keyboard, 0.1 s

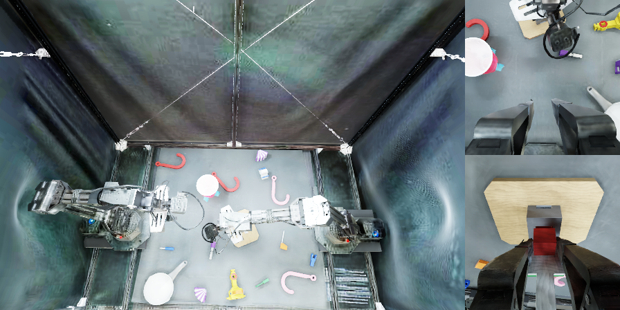R 46 1168 221, 26 96 7, -35 2 94, 23. L -192 938 218, 39 92 0, -1 1 -100, 18. Camera 1240, 1 90 44, 100 -1 0

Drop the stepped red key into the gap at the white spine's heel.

R> f2 x23
